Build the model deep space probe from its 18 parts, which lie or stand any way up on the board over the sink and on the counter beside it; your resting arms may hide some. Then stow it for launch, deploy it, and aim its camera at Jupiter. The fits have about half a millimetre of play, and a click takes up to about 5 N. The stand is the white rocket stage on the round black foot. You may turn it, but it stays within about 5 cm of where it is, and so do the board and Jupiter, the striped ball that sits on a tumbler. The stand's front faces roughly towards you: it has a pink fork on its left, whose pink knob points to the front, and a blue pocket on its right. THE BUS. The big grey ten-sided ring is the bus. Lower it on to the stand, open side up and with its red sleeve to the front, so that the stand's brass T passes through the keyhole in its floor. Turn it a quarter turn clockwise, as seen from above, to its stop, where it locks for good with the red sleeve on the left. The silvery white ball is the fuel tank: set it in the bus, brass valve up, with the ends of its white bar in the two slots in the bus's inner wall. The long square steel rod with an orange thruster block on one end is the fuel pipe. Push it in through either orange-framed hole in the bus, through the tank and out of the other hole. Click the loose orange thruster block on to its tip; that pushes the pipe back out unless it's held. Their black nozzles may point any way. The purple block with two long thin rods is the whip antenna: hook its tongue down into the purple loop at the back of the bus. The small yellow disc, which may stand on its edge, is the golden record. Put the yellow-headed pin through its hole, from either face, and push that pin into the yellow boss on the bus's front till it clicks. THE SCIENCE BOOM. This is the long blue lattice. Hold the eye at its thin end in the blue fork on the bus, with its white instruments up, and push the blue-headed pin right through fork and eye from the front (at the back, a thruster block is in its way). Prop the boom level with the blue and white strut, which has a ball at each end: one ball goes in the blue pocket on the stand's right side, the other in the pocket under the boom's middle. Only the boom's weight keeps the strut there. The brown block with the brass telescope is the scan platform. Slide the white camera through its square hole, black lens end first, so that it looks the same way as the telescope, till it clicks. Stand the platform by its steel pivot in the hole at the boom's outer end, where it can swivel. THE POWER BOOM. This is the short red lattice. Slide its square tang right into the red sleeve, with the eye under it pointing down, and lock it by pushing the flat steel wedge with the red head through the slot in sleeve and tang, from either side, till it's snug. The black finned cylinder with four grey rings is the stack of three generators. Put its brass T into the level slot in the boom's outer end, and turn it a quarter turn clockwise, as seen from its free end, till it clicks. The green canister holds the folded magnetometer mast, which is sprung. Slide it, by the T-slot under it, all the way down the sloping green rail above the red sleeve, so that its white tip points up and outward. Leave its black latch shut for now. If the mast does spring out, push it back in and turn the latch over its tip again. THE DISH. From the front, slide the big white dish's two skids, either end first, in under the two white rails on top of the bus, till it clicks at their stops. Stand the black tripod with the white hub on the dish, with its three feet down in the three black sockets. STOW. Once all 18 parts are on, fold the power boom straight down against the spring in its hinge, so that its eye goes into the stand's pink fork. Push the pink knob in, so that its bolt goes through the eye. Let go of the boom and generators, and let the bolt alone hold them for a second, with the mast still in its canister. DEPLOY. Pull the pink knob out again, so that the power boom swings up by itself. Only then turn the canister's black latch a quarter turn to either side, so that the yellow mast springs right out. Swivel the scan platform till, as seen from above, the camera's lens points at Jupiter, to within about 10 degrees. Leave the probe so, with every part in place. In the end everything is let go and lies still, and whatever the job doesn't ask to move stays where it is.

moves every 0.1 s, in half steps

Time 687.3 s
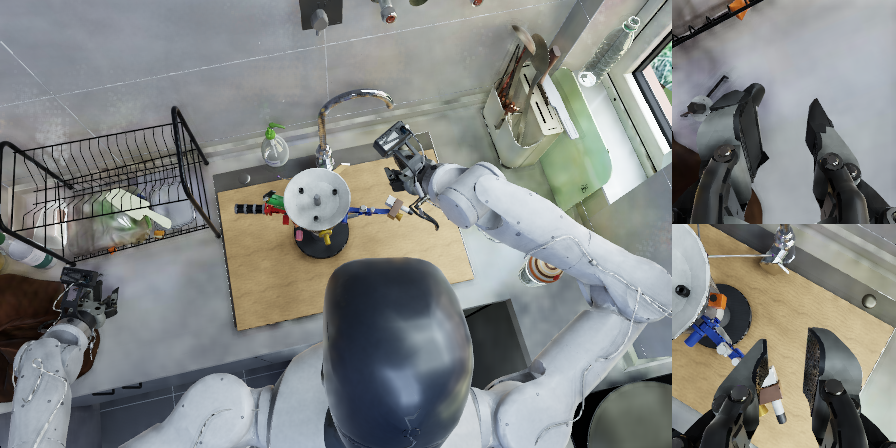C571 R527733356452568556575498566025e622704283 L356786301501573569599510488027e388697200

L388516494469480491500
L391516494470480490500
L406514497475482494500
L422510496479486496500
L460506499489492497500
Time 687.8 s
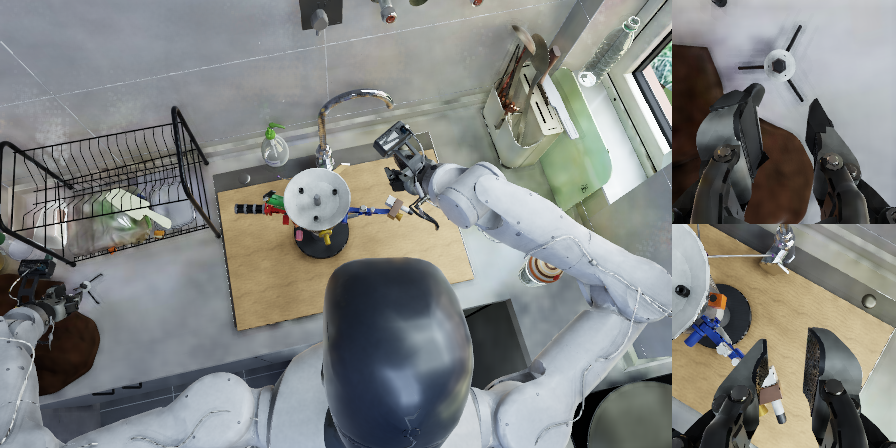C571 R527733356452568556575498566025e622704283 L335789299498586550600502502027e382700215

L485500502
hold
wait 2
L499516510
L502534518
L504546521
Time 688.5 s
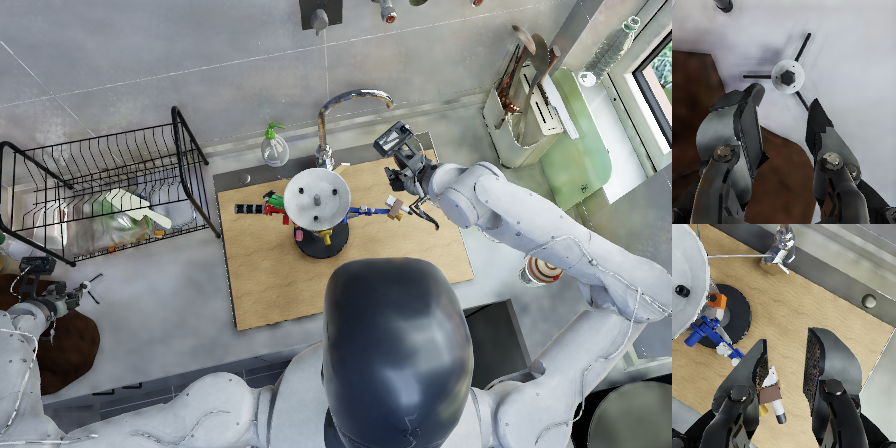C571 R527733356452568556575498566025e622704283 L334794301497586550600502503027e381701219

L504546521
L502538518
L501530513
L498522508
L499516506
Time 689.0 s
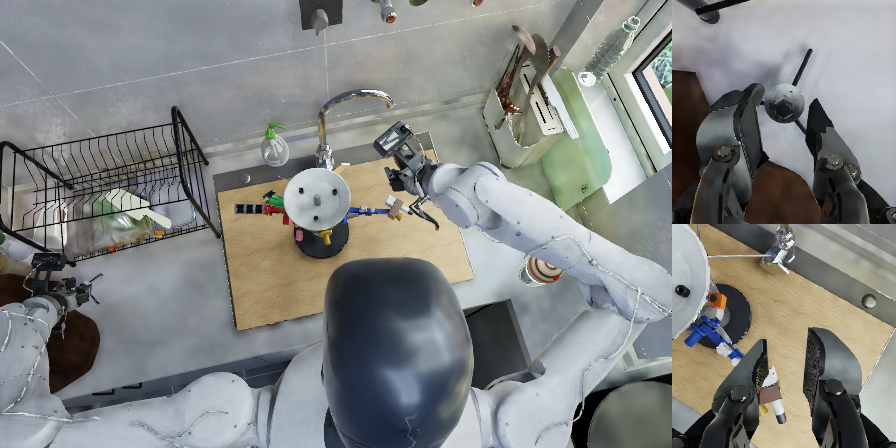C571 R527733356452568556575498566025e622704283 L334801305497587550600502502027e380703226

L498508501
hold
hold
hold
L498500501500500500474
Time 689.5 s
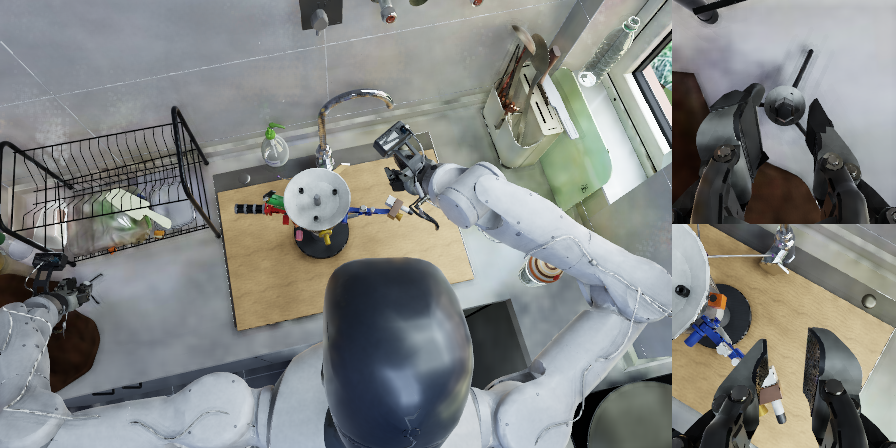C571 R527733356452568556575498566025e622704283 L334802306497587550600502503020e380704227

L498500501500500500474
L500500500500500500487
L502502499500502500490
L502502499500502500490
L502502499498500501490
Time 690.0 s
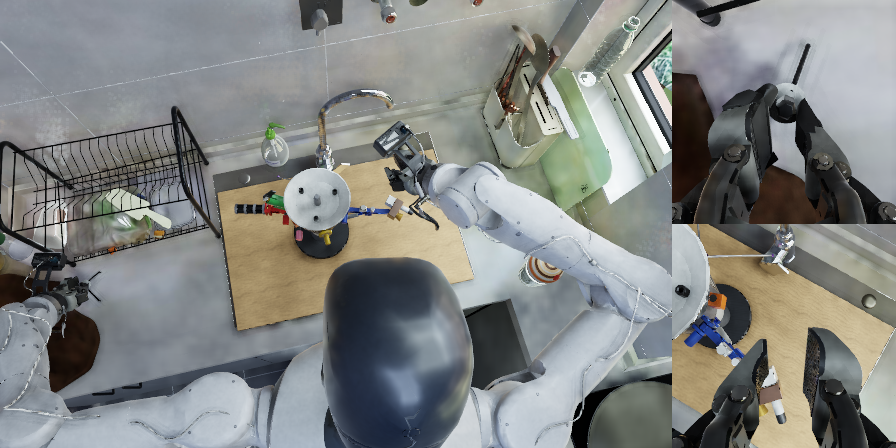C571 R527733356452568556575498566025e622704283 L334802306497586550600502502012e380704227

hold
hold
hold
hold
L501488497
L501476497
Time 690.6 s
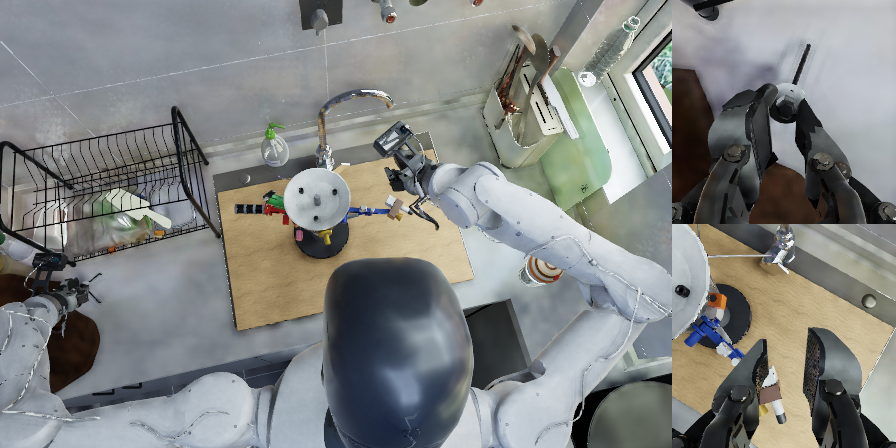C571 R527733356452568556575498566025e622704283 L334801305497587549600502502012e380703226

L499456506
L500444507
L500462507
L500484507
L500496504
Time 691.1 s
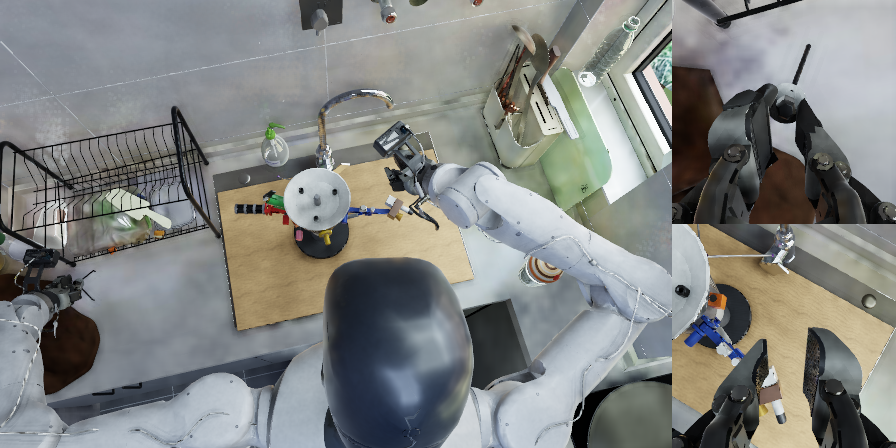C571 R527733356452568556575498566025e622704283 L334794305497587549600502502012e381702221

L500496504
L499498503
L499498503
L499498503
L499498503
L499498503
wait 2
R493506497488502507500 L527494502503502498490
R490512495478506514500 L554490504505504497490
R483518496468510520500 L588484505507508496490
R480522494459512525500 L606482505507510496490
R477524493457514526500 L618480505507510496490
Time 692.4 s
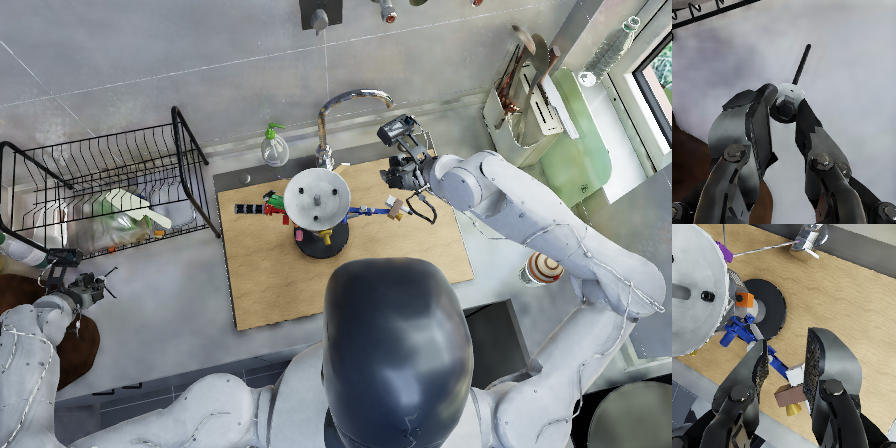C571 R523736354444572541578527557025e620707285 L352791306502585553600500498012e383700212

R477524493456516527500 L621478505509510495490
R476526491455514526500 L623478504509512495490
R479526492455514526500 L620480504509510495490
R477524493456514527500 L620474508507510496490
R478524495456514527500 L618470509505512497490
